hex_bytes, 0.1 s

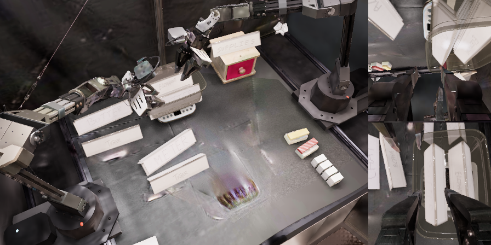R -14 745 704, -52 79 -34, -45 9 89, 34. L -81 766 623, 67 65 36, -42 -7 91, 34. Camera 928, 0 82 57, 100 0 0

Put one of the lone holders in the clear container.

7CC7AB7F07DB86F7E679586C80A76E7DC84B818001
